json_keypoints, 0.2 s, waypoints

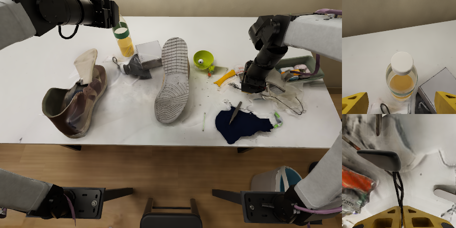R 373 -255 37, -5 0 -100, -95 29 5, 1. L 509 209 221, 79 -15 -59, -18 -98 1, 58. Camera 57 2 542, 39 1 -92, 2 -100 -1
{"right": {"points": [378.7, -255.6, 156.5, 382.9, -258.5, 36.1, 362.8, -252.3, 37.1]}, "left": {"points": [414.2, 227.1, 291.8, 502.6, 171.1, 221.3, 516.3, 247.7, 220.7]}}

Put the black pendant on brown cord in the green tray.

{"right": {"points": [378.5, -255.8, 173.2, 386.4, -258.3, 53.0, 367.3, -252.4, 53.3]}, "left": {"points": [414.1, 227.1, 292.1, 502.4, 170.8, 221.6, 516.3, 247.7, 220.9]}}
